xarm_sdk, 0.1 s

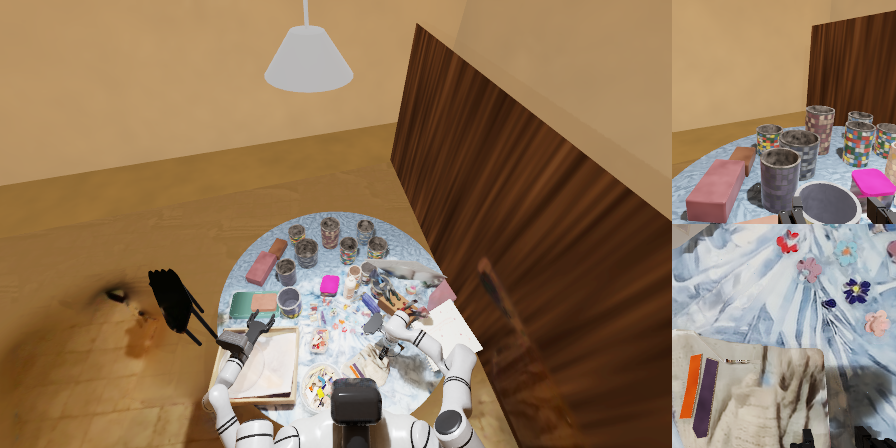R 327 -183 53, 0 0 -100, 71 -71 0, 42. L 426 313 245, 92 -29 -28, -30 -95 2, 62. Camera -46 60 1306, 67 -3 -74, -3 -100 1
right.set_servo_cartesian([326.9, -183.3, 52.9, 180.0, 0.1, 44.9])
right.set_gripper_position(571)
left.set_servo_cartesian([425.5, 313.3, 245.1, 175.4, -73.8, -12.8])
left.set_gripper_position(850)

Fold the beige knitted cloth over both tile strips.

right.set_servo_cartesian([332.7, -173.7, 30.7, 180.1, -0.2, 45.3])
right.set_gripper_position(577)
